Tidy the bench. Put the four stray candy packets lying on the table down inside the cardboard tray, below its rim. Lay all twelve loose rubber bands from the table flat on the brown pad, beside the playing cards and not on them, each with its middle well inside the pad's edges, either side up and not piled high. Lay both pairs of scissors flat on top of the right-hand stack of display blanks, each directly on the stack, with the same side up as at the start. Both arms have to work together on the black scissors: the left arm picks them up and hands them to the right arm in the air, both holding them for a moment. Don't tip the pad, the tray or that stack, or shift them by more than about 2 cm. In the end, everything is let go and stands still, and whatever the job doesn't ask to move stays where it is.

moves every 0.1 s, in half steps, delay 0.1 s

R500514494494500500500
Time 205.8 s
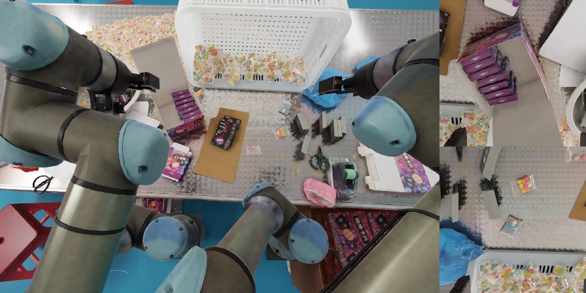C569 R576616338497589545400497500087 L443612339500589546400500500088

R501530487487498499500
R502570468468496498500
R503600456454496498500
R505618447445496496500
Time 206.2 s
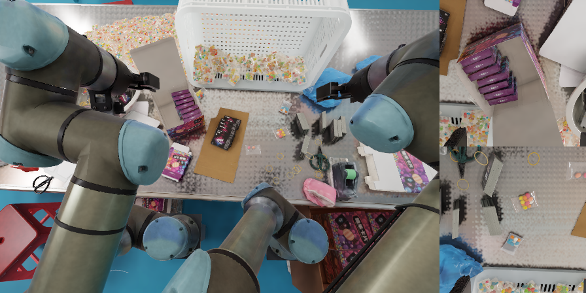C569 R577629332498597525400498498087 L443612339500589546400500500088

R505618447445494496500
R504588460460496496500
R501562473472496497500
R501526487489500499500
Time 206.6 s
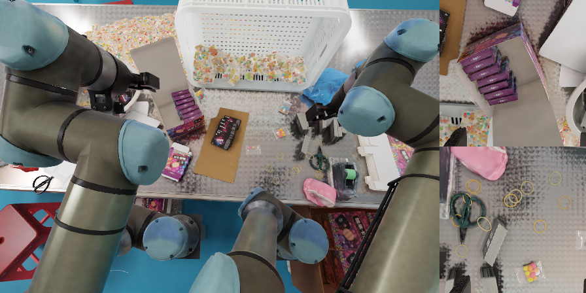C569 R578644325500600501400500496087 L443612339500589546400500500088

R501512496
hold
hold
hold
R494512493500490500460
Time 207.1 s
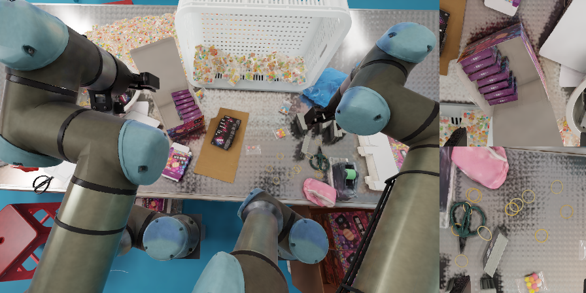C569 R578645324500600500400500496087 L443612339500589546400500500088

R489526488500482500460
R476560473500456500460
R470584462500440500466
R460608450500422500480
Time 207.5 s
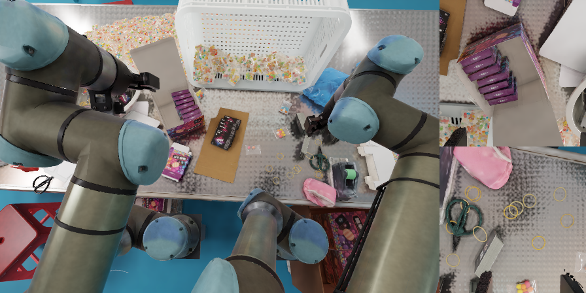C569 R574654320500600500404500474046 L443612339500589546400500500088

R460612448500418500491
R457616445500414500500
R457616445500414500500
R455616448500416500500
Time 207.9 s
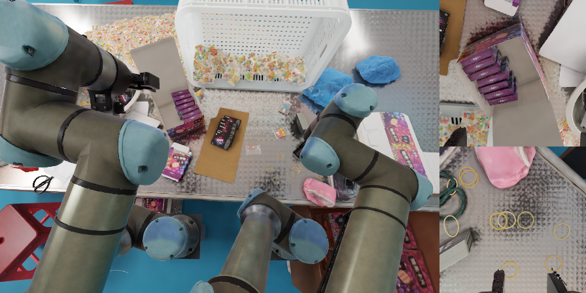C569 R566677309500600500435500424036 L443612339500589546400500500088

R455616448500416500500
R458610449500420500500
R463604452500424500500
R473578466500444500500
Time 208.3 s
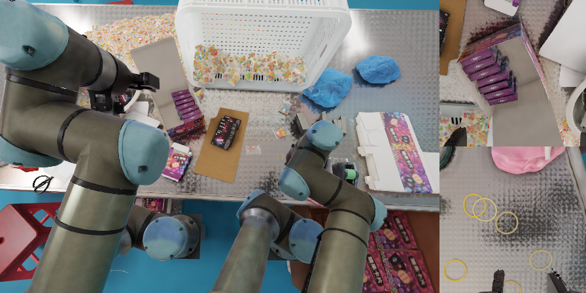C569 R559697300500600500479500402036 L443612339500589546400500500088

R481554476500462500500
R491522490500484500500
R497508495500492500500
hold
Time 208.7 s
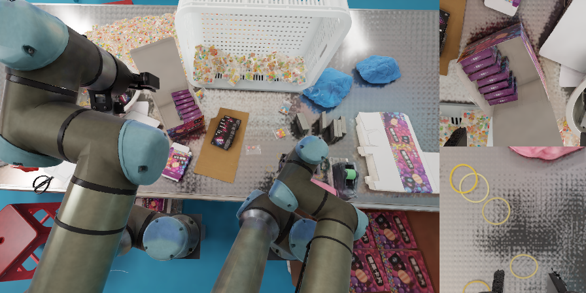C569 R557702298500600500491500400036 L443612339500589546400500500088

hold
hold
hold
R500514500
R500528500
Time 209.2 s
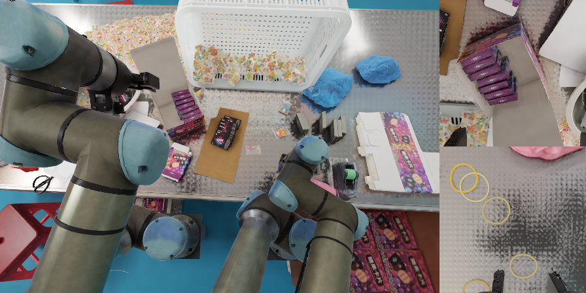C569 R557702298500600500491500400036 L443612339500589546400500500088

R498548499
R498556499
R497550497
R499538496
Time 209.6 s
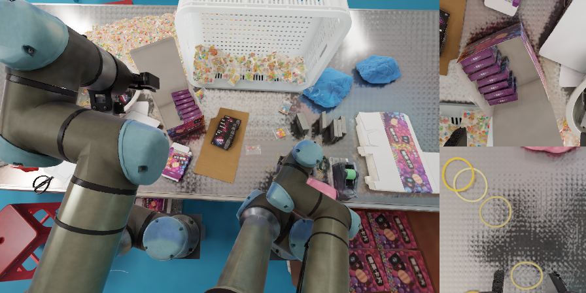C569 R557711298500600500491500400036 L443612339500589546400500500088

R499522498
R499516498
R499508498
R498504499
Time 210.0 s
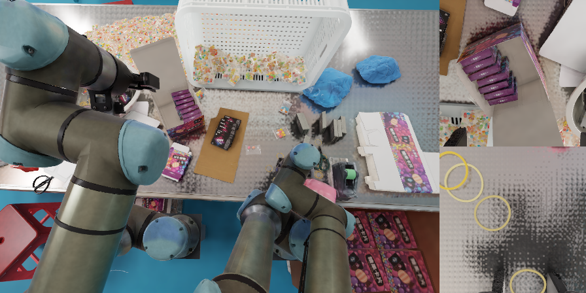C569 R557714298500600500491500400036 L443612339500589546400500500088

hold
hold
hold
hold
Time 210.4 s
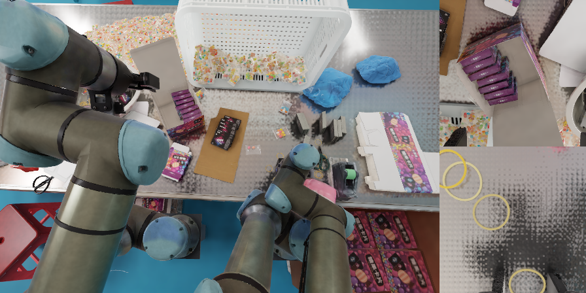C569 R557714298500600500491500400036 L443612339500589546400500500088

R500500500500500500482
R500500500500500500482
R500500500500500500483
hold
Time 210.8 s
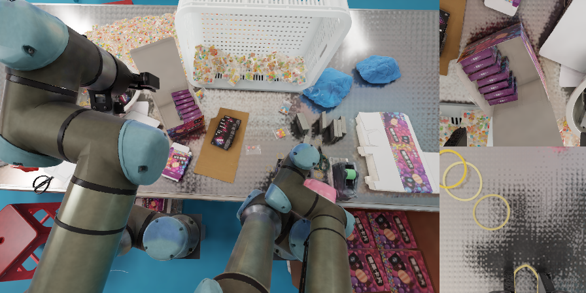C569 R557714298500600500491500400018 L443612339500589546400500500088

hold
hold
hold
R500476500
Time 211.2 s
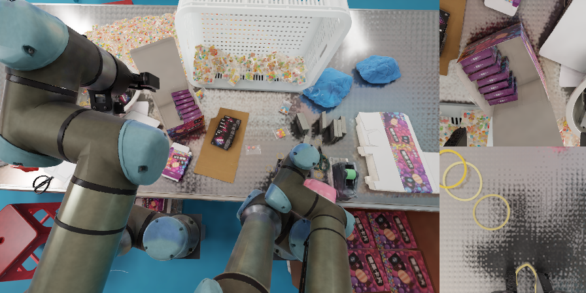C569 R557714298500600500491500400018 L443612339500589546400500500088

R499452498
R502432499
R502434499
R502458501
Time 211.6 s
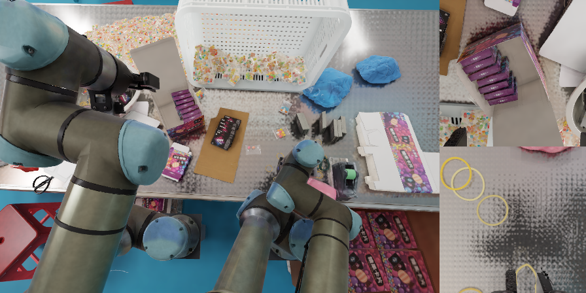C569 R557703298500600500491500400018 L443612339500589546400500500088

R501482502
hold
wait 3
R486500508
R471500514
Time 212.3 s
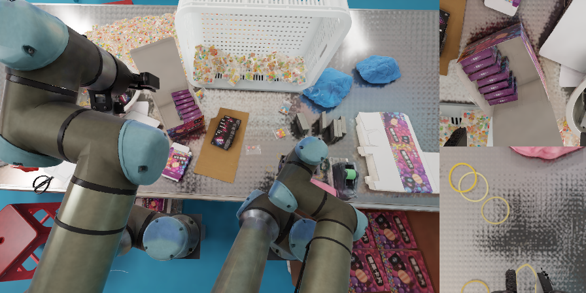C569 R555702299500600500491500400018 L443612339500589546400500500088

R432500532
R407500547
R379500560
R373500562
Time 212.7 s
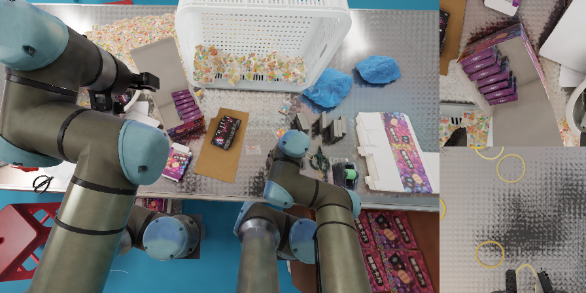C569 R538702307500600500491500400018 L443612339500589546400500500088

R368502563
R368502563
R379502558
R390502553
